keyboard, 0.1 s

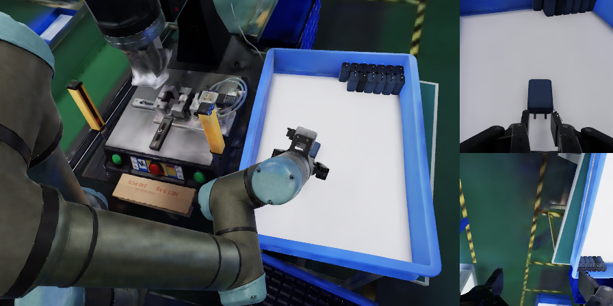R 501 318 162, 14 87 47, -96 1 26, 87. L 99 686 362, 29 79 54, 88 0 -48, 28. Camera 740, -12 86 50, 99 14 0

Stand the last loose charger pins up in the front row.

L> f2 w1 x1
